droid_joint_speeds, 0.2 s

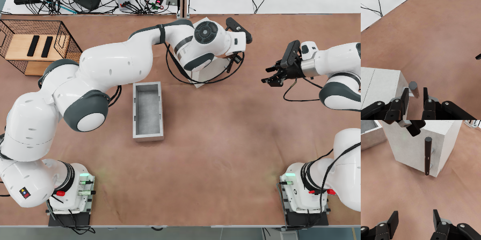R joints -100 63 95 -157 -65 151 -13, 428 -356 206, 28 54 -79, 89 -45 0, 58. L joints -51 44 -8 -74 17 153 -16, 508 -206 249, 37 -46 -81, -78 -63 0, 26. Camera -90 27 1044, 34 0 -94, 0 -100 0

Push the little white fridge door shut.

[0.00, 0.00, 0.00, 0.00, 0.00, 0.00, 0.00, 0.35, 0.03, -0.37, -0.03, -0.35, -0.03, -0.02, 0.00, 0.70]
